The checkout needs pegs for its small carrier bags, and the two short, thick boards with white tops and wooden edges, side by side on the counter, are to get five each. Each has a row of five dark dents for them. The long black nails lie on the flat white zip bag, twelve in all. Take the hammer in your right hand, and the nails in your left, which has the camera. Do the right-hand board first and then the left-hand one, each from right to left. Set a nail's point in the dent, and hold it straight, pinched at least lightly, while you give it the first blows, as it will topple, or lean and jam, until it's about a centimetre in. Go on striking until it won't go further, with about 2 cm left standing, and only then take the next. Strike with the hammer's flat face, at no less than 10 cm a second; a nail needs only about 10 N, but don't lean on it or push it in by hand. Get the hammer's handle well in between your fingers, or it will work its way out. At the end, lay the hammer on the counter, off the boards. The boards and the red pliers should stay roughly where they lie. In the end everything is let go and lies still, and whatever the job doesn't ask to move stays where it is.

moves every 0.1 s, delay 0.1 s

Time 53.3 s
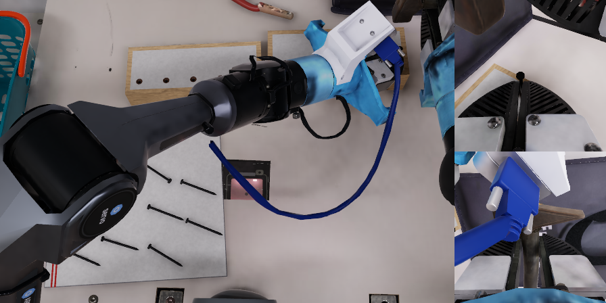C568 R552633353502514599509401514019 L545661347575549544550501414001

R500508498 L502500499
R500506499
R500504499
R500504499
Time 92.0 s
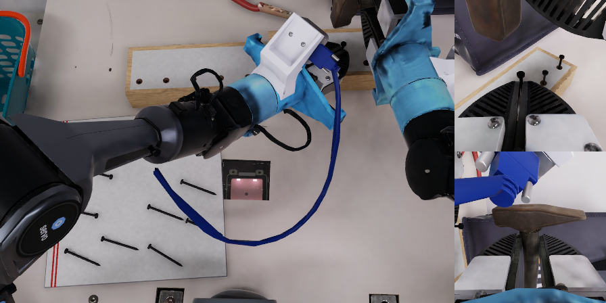C568 R532632353484516597506402517020 L526658347570540559565500424001

L501492501
L501493501
L502494501
L502494502
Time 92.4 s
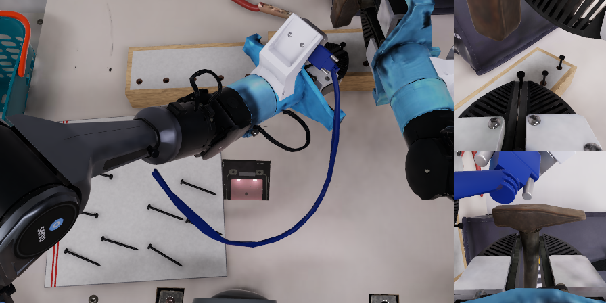C568 R532632353484516597506402517020 L525658347570540559565500424001

L502495502
L502495502
L502495501
L502495501
L501496501
L501496502
L501496502
L501496502
L501496502
L501497501
L501497501
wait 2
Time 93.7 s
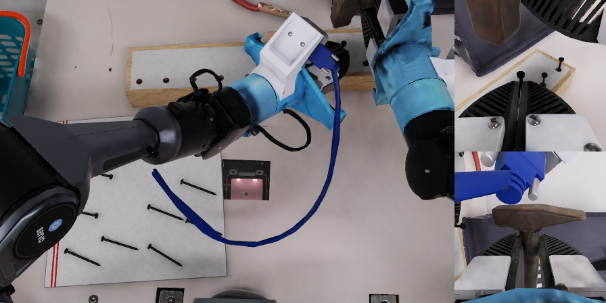C568 R532632353484516597506402517020 L526657347570540559565500424001

hold
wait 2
R499500499500502499490 L500502500
R499499498499504499490 L500503499
R499498499499503499490 L500504499
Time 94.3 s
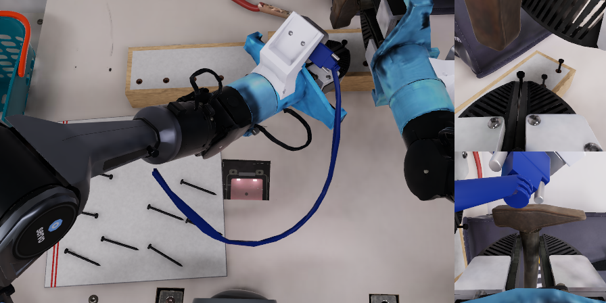C568 R532632353485516597505402517020 L526656347570539560565500424001

R500497500 L500506499
R500497501 L499507499
L499507499
R505542494493501499490 L499508499
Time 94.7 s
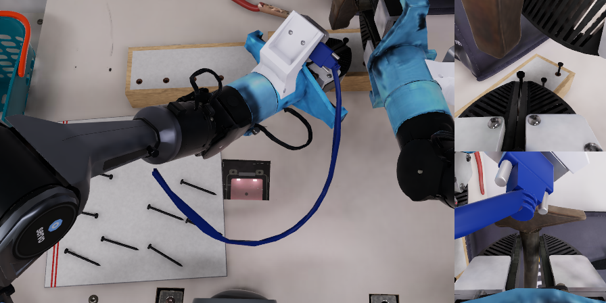C568 R532632353487517598505402518020 L526656348571538560565500424001

R511586487487502498490 L499508499
R504536494494501499490 L499508499
R495467503504499501490 L499508499
R493455505506498499490 L501498500
